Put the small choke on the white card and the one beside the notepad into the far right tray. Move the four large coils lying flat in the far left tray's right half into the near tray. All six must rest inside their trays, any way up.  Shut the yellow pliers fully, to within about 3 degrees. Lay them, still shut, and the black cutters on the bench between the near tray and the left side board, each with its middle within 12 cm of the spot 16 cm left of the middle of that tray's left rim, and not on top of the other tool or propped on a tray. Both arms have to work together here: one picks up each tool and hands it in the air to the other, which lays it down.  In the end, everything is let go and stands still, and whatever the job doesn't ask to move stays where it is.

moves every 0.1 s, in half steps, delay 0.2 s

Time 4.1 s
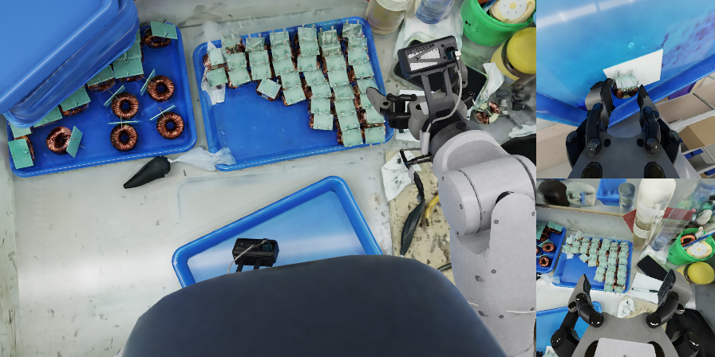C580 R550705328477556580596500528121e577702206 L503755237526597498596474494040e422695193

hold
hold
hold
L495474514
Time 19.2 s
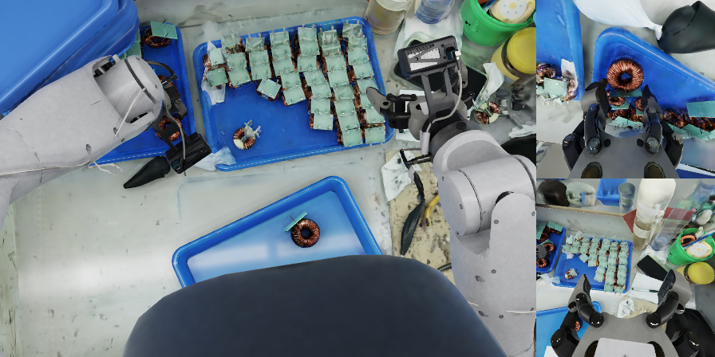C580 R550705328477556580596500528121e577702206 L452751325503598519417513446054e420636263

L545416450500504498490
L566452420
L581488395
L581500395500506498490
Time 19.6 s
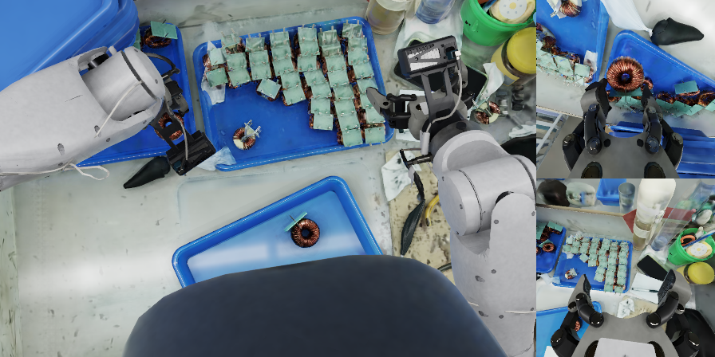C580 R550705328477556580596500528121e577702206 L457734319502598520417513446054e413624261

L581508391498506498490e515498508
L579510389e529496515
L577506395500506502490
L577508393500506500490
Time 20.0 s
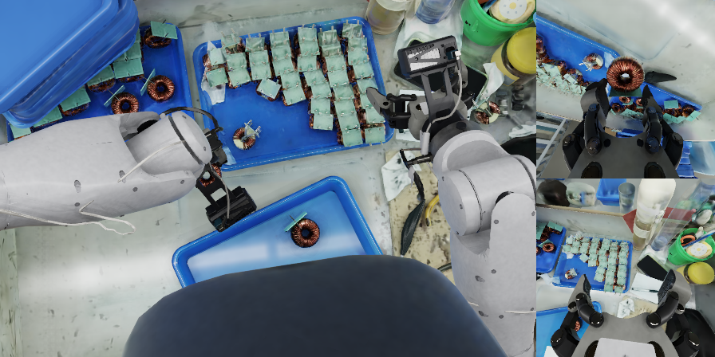C580 R550705328477556580596500528121e577702206 L473734298504598520417514447054e413625260

L579516393498506498490
L575522395496506500490
L554550423
L535574451
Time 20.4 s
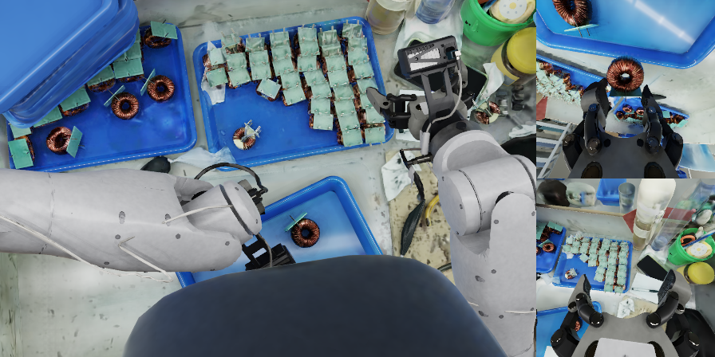C580 R550705328477556580596500528121e577702206 L488736278503598520415513449054e421629264

L510574479
L503560488e509554493
L500542496e501540492
L501532494
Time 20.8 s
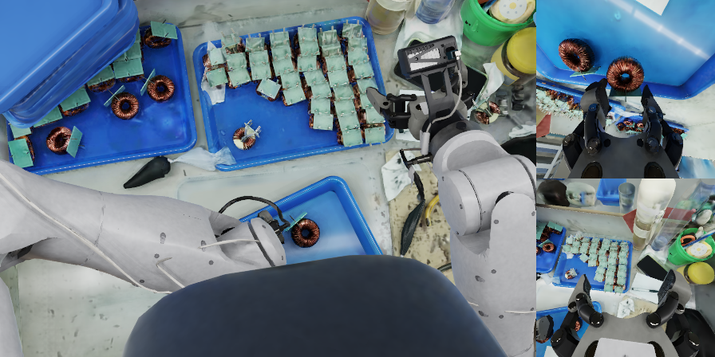C580 R550705328477556580596500528121e577702206 L494748270504598519414513450054e428639265

L502518496500500498514
L502508496500500498511
L502504496500500500508
L500502496
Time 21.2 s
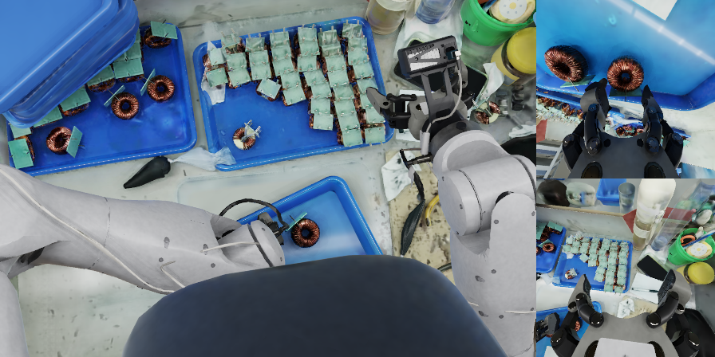C580 R550705328477556580596500528121e577702206 L494754270504598519414514450059e428644264

hold
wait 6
L500476500
L500450500
L492418523502496500500
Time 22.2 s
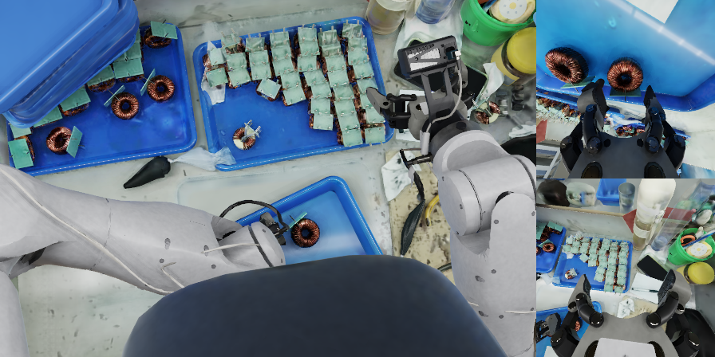C580 R550705328477556580596500528121e577702206 L494753269504598519414513450063e428643264

L482402540502492500500
L462432579506482501500
L446472603508472503500
L432496614505468507500e471496489
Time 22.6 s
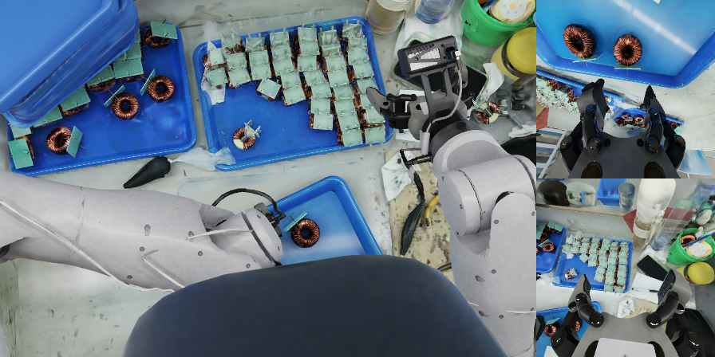C580 R550705328477556580596500528121e577702206 L491739273503598519417513446063e423634264

L435500612504468504500e479502492
L437502610504468502500
L435502610506468505500
L435502610506468505500
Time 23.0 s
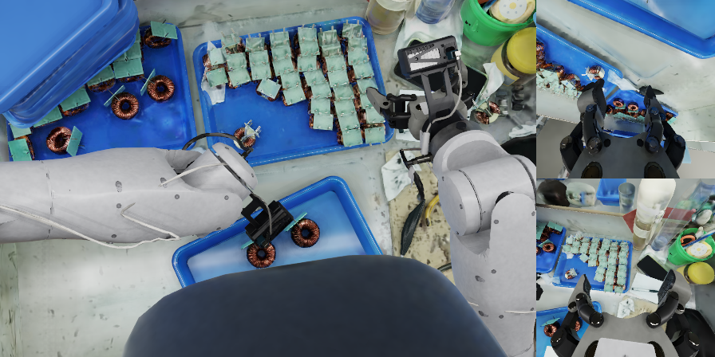C580 R550705328477556580596500528121e577702206 L478737295495597522430512430063e419632263

L435504608504470504500
L437504606504470504500
L439504605504470504500
L451502584504476504500
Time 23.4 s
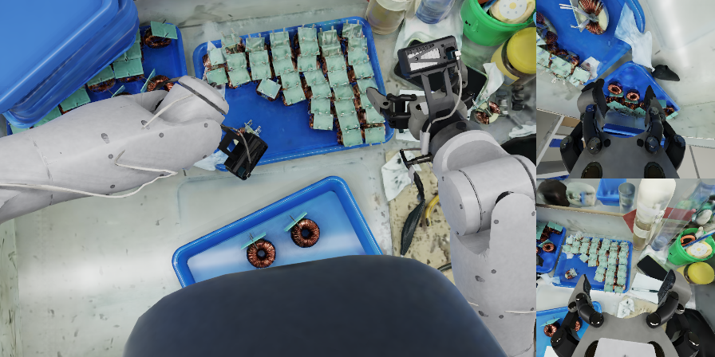C580 R550705328477556580596500528121e577702206 L465738317487596523446512417063e420634263

L461502564504480502500
L483502530502490500500
L495500510e510494503
Le508490503
